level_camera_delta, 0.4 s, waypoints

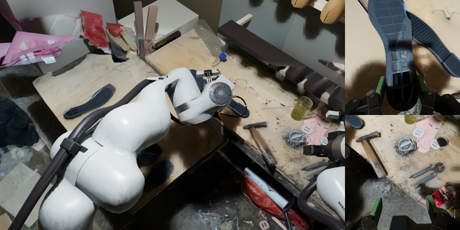R 475 910 378, 3 94 34, 100 0 -10, 74. L 137 1033 637, 0 90 44, 99 -6 13, 52. Camera 1206, 0 87 49, 100 0 0

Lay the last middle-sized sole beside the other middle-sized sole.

R500500500500500500499 L428490466499522501461
